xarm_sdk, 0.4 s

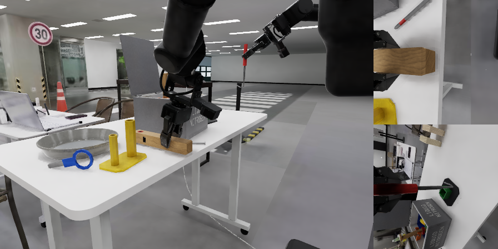R 403 -245 320, 62 45 -64, -58 82 1, 18. L 398 323 31, 29 2 -96, -7 100 0, 36. Camera -48 826 240, 59 -78 -23, -80 -60 0
right.set_servo_cartesian([403.3, -244.8, 320.3, 179.1, 50.1, -145.5])
right.set_gripper_position(146)
left.set_servo_cartesian([398.0, 323.0, 30.7, -179.8, 16.8, -175.9])
left.set_gripper_position(286)

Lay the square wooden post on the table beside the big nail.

right.set_servo_cartesian([403.4, -244.9, 320.3, 179.1, 50.1, -145.5])
right.set_gripper_position(33)
left.set_servo_cartesian([397.9, 325.1, 22.8, -180.1, 16.3, -175.9])
left.set_gripper_position(178)
